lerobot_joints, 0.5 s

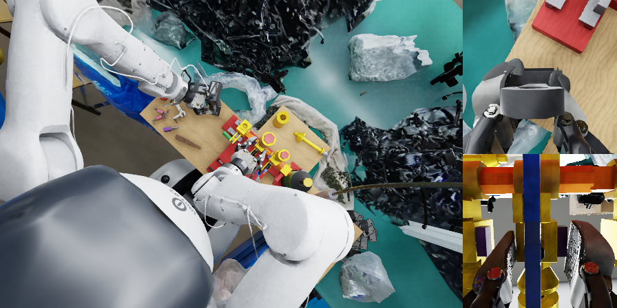R joints -149 102 128 -122 -55 -23 78, 369 -34 188, 81 -1 -59, 2 100 1, 44. L joints 157 57 -99 -103 2 -1 31, 377 178 98, 33 -64 -69, -88 -47 2, 19. Camera 241 -31 985, 6 6 -100, 69 -73 0
{"right_j1.pos": -149.5, "right_j2.pos": 102.4, "right_j3.pos": 127.9, "right_j4.pos": -122.3, "right_j5.pos": -54.8, "right_j6.pos": -23.0, "right_j7.pos": 77.6, "right_grip.pos": 36, "left_j1.pos": 156.6, "left_j2.pos": 57.3, "left_j3.pos": -99.2, "left_j4.pos": -103.4, "left_j5.pos": 1.9, "left_j6.pos": -1.3, "left_j7.pos": 31.1, "left_grip.pos": 16}

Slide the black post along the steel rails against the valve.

{"right_j1.pos": -149.5, "right_j2.pos": 102.4, "right_j3.pos": 127.9, "right_j4.pos": -122.3, "right_j5.pos": -54.8, "right_j6.pos": -23.0, "right_j7.pos": 77.6, "right_grip.pos": 0, "left_j1.pos": 158.5, "left_j2.pos": 64.1, "left_j3.pos": -100.7, "left_j4.pos": -94.9, "left_j5.pos": 9.6, "left_j6.pos": -10.7, "left_j7.pos": 32.8, "left_grip.pos": 0}
